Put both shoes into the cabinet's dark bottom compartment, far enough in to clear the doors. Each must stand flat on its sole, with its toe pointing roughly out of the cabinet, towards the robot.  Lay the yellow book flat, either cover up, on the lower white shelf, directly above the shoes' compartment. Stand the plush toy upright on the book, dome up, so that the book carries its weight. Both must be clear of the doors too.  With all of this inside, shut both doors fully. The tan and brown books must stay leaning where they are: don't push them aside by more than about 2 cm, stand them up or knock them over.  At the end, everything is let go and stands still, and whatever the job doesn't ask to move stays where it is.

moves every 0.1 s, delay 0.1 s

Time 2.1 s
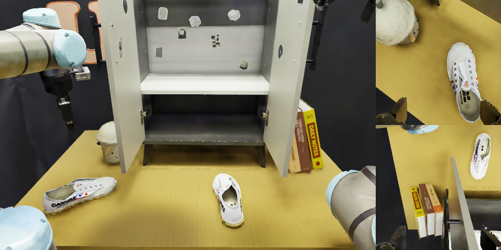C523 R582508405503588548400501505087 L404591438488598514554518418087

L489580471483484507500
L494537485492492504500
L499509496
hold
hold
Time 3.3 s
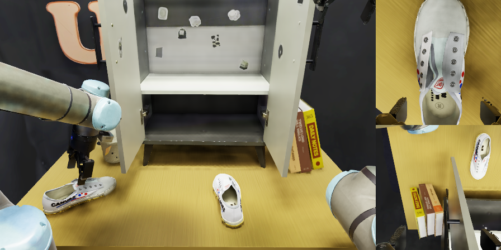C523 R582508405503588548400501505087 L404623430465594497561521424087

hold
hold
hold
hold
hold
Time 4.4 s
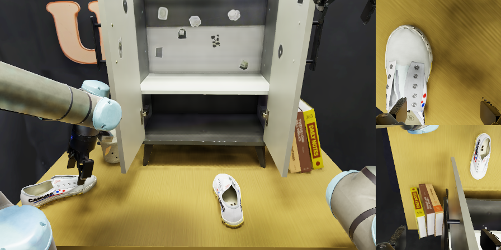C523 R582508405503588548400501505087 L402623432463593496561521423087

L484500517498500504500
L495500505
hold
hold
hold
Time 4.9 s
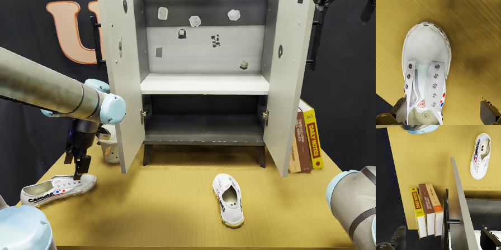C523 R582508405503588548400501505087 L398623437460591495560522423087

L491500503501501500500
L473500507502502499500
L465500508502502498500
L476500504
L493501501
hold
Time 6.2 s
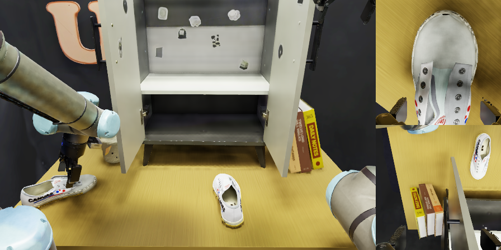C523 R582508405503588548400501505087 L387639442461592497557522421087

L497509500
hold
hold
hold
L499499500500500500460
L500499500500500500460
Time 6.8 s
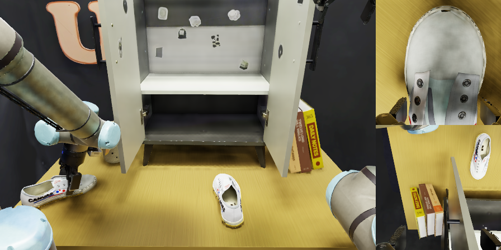C523 R582508405503588548400501505087 L386641442461592497557522421086

L500500500500500500460
L500500500499500500460
L500500500500500500460
L500500500500500500460
hold
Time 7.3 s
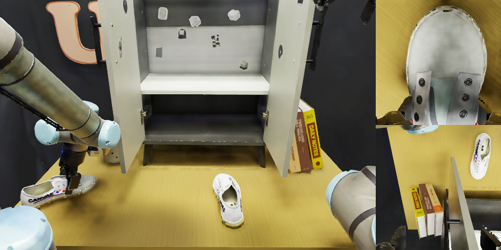C523 R582508405503588548400501505087 L386641442461592497557522421075

hold
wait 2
L507487484496506496490
L513474468492511492490
L521464455489516489490
L524463456490516490490
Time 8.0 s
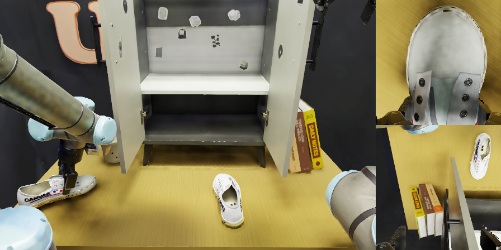C523 R582508405503588548400501505087 L389634433467594493550511414074

L527464457492517491490
L529464458493517491490
L531466459495518493490
L533465460495519494490
L535465464498520497490
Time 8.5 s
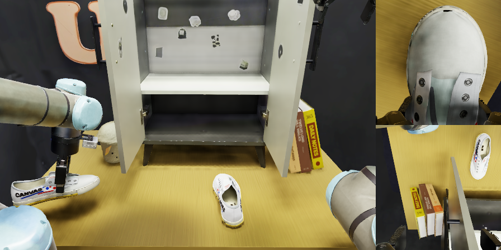C523 R582508405503588548400501505087 L402618413476597490525497403074

L535465466499520498490
L524477480501513500490
L511489492501506500490
hold
hold
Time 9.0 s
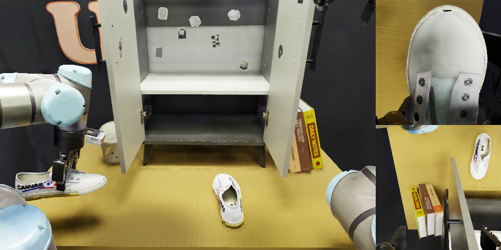C523 R582508405503588548400501505087 L410610405475597494508496400074

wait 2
L505501500499503499490
L517503498498511498490
L534507495496522496490
L550511489494533495490
L560514482491540494490
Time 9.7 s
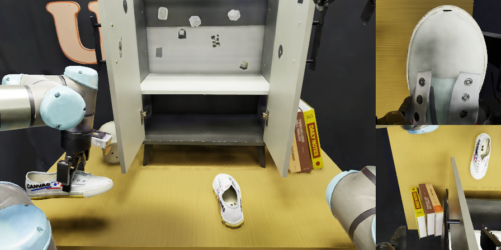C523 R582508405503588548400501505087 L420612403478597495485492401074

L565515473490546494490
L564516466489548494490
L559515459490549494490
L550513457490546495490
L539511458491540496490
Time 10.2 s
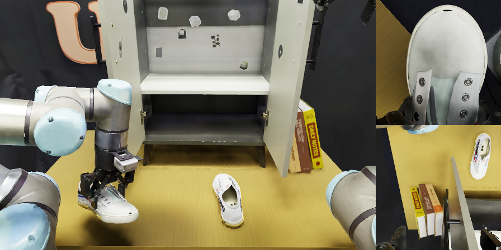C523 R582508405503588548400501505087 L447618387483598494422483439074

L527509466493531497490
L516506477495520499490
L507503489498509500490
L502501497
hold
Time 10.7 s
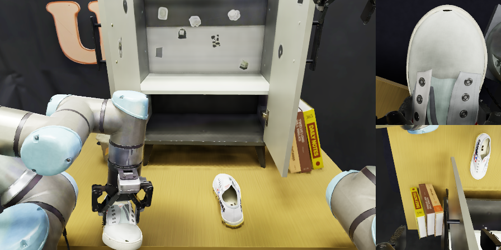C523 R582508405503588548400501505087 L454620377482598493408481466074

hold
hold
L503499503500501499490
L511497510501502497490
L525494522504505493490
L538491535507507491490
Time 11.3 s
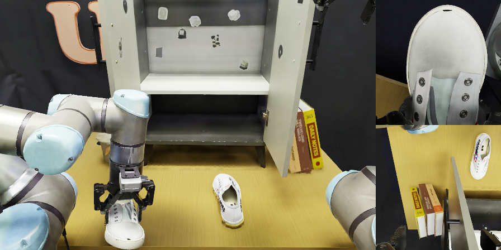C523 R582508405503588548400501505087 L458620381486599494407485468074

L548488548509510489490
L553486560512511488490
L556484573515512488490
L555483585518512489490
L550482595520512491490
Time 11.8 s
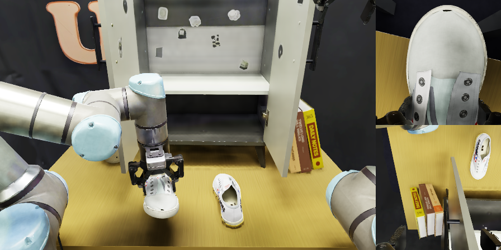C523 R582508405503588548400501505087 L482613408505599514402507484074

L542482602522511493490
L532482605523509495490
L522483605523507498490
L510485600523506501490
L501487592521504503490
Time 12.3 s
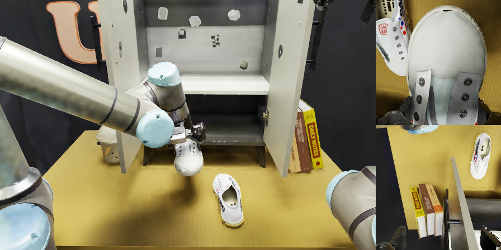C523 R582508405503588548400501505087 L497605453517587546402517503074

L494490581519502504490
L491492567515501504490
L490495550512500504490
L492497530507500502490
L496499514503500501490
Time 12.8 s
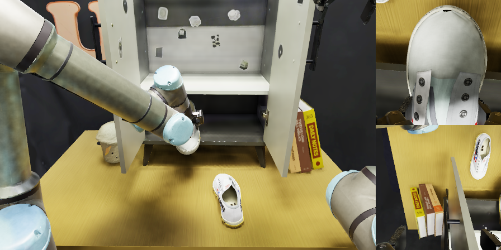C523 R582508405503588548400501505087 L495602481514575564401511508074

L498500504
hold
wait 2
L500500505501500500490
L501500517504499499490
L502500535509499497490
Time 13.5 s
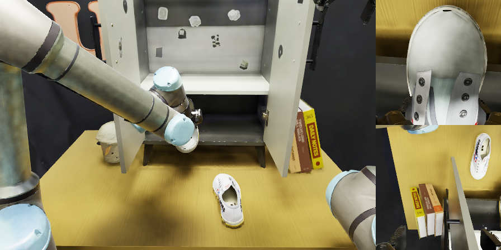C523 R582508405503588548400501505087 L495602484514574566401511509074

L499501551513498497490
L493503560516497497490
L487505562517496497490
L481507557517495498490
L478508549516495499490
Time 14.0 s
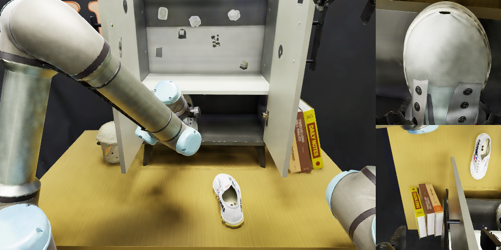C523 R582508405503588548400501505087 L492603509514556582401515507074

L478508537513496500490
L484506523508497500490
L492503510503499500490
L498501503
hold
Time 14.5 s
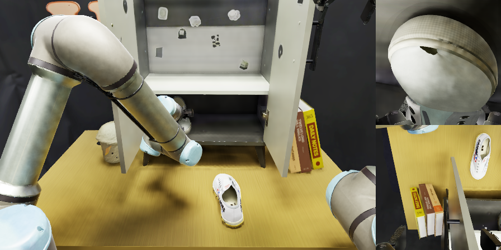C523 R582508405503588548400501505087 L487605519511546588401515505073

hold
hold
hold
L500501500501500500515
L500503500501500500515
L500503500500499500515
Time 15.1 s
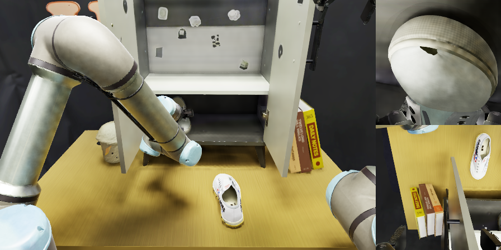C523 R582508405503588548400501505087 L486606519511545589401515505077

L500502499499500500510
L500493488
L501483477
L500475463
L500473457
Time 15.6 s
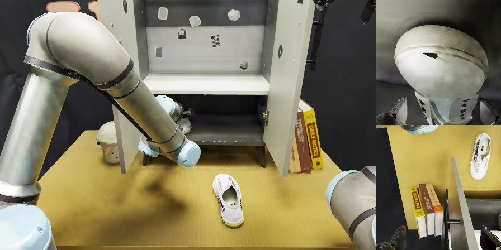C523 R582508405503588548400501505087 L486602513511546588401515505087

L500481469
L500491485
hold
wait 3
L507499493499503501500
L522497474496510505500
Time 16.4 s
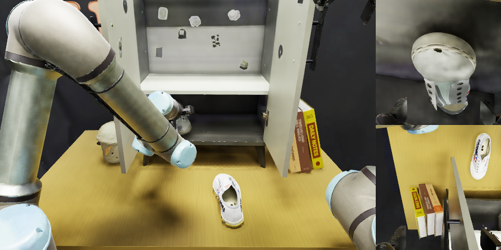C523 R582508405503588548400501505087 L486597505512546588401515505087

L541496446492521511500
L553497417488531516500
L554501394486538518500
L544507379485542519500
L529513376486542518500
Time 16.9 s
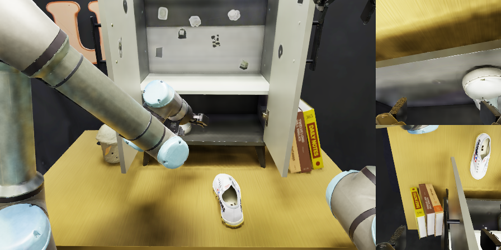C523 R582508405503588548400501505087 L505598467535565567413497549087

L513516385488538516500
L503516406491530512500
L498511439494520508500
L498506473497509503500
L499502493
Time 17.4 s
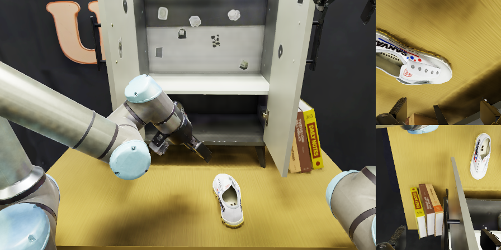C523 R582508405503588548400501505087 L507603431546579540442492581087

hold
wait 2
L498498499500501501500
L493493495501503502500
L484485489501507503500
L475477482501510504500
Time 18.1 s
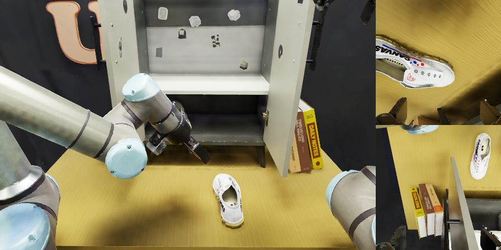C523 R582508405503588548400501505087 L505601429546580539445491583087

L465474476501514505500
L457472471501516505500
L449473466502517505500
L444476461502518505500
L442482458502519505500
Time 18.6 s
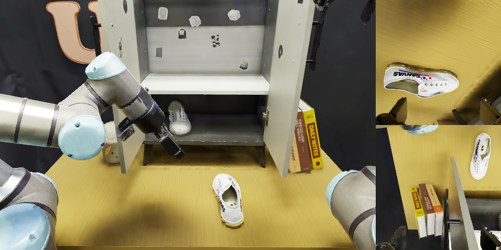C523 R582508405503588548400501505087 L485590416547583530467485593087

L441487457502520505500
L443492457502519504500
L446497459502517503500
L453502463501515502500
L460504469501513502500
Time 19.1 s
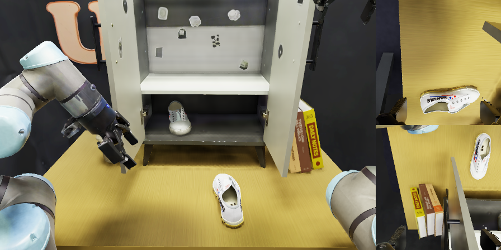C523 R582508405503588548400501505087 L459586398549585518496481598087

L470505476501510501500
L482503485501506501500
L492502493
L498500498
hold
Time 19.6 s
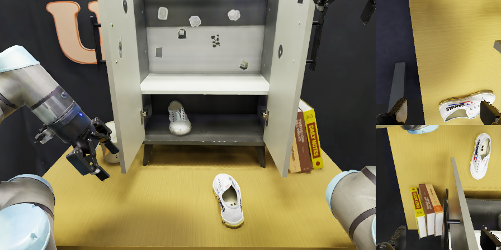C523 R582508405503588548400501505087 L451588392550586515505480598087

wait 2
L499498501
L496495504501500501500
L492490508501500503500
L488484513501499505500
L483480518501499507500
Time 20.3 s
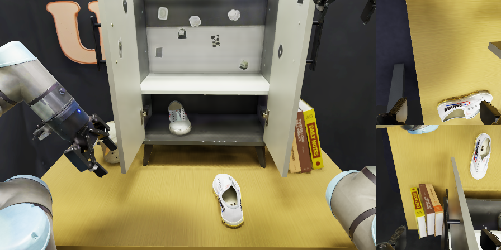C523 R582508405503588548400501505087 L449585394547587516505479598087

L480476523501499508500
L477474527500500509500
L474473532499499509500
L470473536498499508500
L465474541497499507500
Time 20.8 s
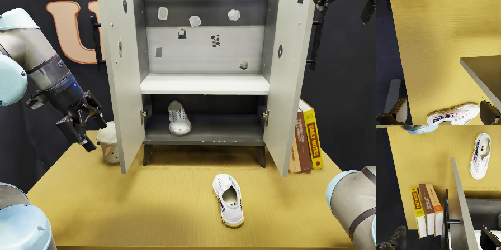C523 R582508405503588548400501505087 L439573407535592517507480598087

L460476544496500505500
L454479546495500504500
L448483546495500502500
L443487545495499501500
L439492541496499499500
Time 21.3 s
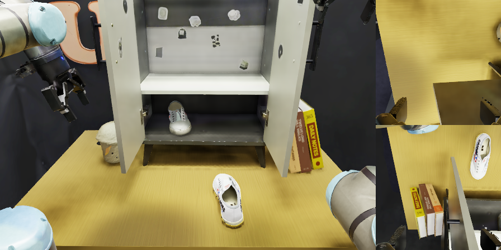C523 R582508405503588548400501505087 L418563428530595511508486599087

L437495536497499498500
L438498530498499497500
L442500524499499497500
L450502518499499497500
L461502512
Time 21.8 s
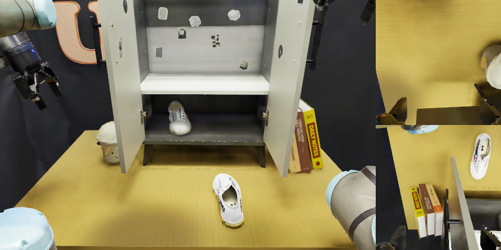C523 R582508405503588548400501505087 L392562442533594508506489599087

L476502507
L489501502
L497501500
hold
hold
